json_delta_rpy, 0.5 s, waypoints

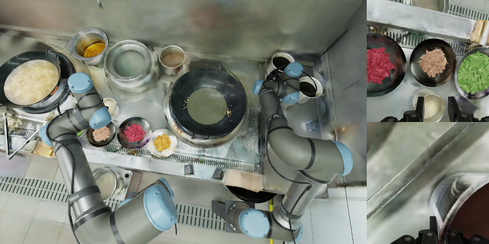R 750 -494 135, 14 -14 -98, 70 -68 20, 7. L 422 506 359, -3 27 -96, -9 96 28, 32. Camera 109 45 1207, 34 3 -94, 8 -100 0

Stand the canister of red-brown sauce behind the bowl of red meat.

{"right": {"position": {"x": 1.7, "y": 0.1, "z": 3.2}, "rotation": {"roll": -0.6, "pitch": -0.4, "yaw": 0.0}, "grip": 0.00}, "left": {"position": {"x": -0.1, "y": -0.1, "z": -0.1}, "grip": 0.37}}
